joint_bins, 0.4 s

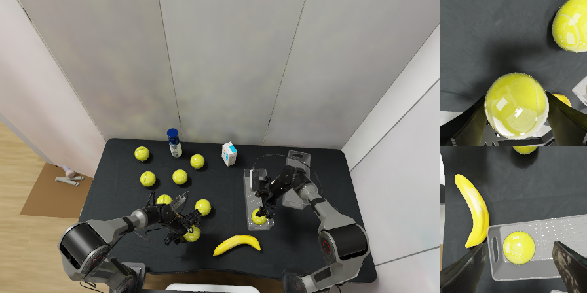R joints 15 94 -62 23 64 -81, 263 -153 139, -11 36 -93, 99 -4 -13, 74. L joints -37 88 -33 -38 31 -45, 165 96 74, -2 -41 -91, 65 -70 30, 64. Camera -91 0 1060, 55 0 -83, 4 -100 2

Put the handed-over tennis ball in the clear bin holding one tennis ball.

132 139 110 182 132 137 188 156 122 113 71 141 195 125
